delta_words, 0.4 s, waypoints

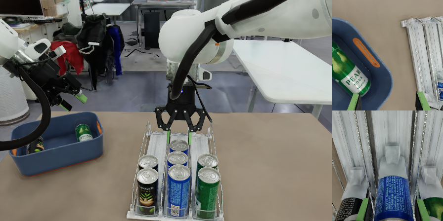R 41 421 568, -3 96 -29, 99 0 -10, 52. L -276 371 686, 58 80 18, 81 -54 -22, 64. Camera 558, 1 49 87, 100 -1 0

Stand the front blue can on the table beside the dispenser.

R left 3 up 50 near 4 tipaway 4 cw 5 tipright 1 open 13 L left 24 down 6 away 23 tipnear 10 ccw 7 tipleft 2 open 1
